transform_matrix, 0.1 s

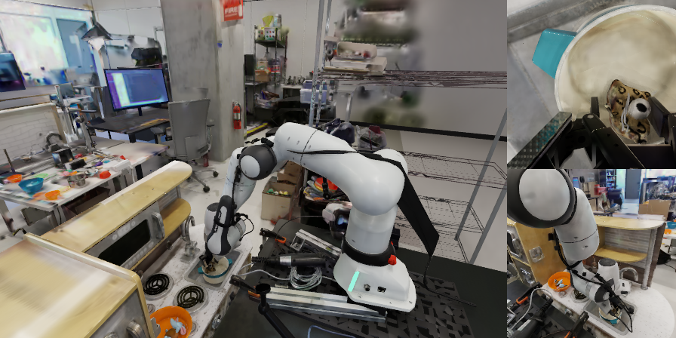R 608 -89 -21, 14 -2 -99, 27 96 1, 51. Camera 40 661 894, 39 -82 -42, -90 -43 0
matrix: -0.954 0.267 0.140 0.608 0.266 0.964 -0.023 -0.089 -0.141 0.015 -0.990 -0.021; gripper: 0.051

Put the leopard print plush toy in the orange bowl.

matrix: -0.953 0.270 0.138 0.610 0.272 0.962 -0.003 -0.086 -0.133 0.035 -0.990 -0.022
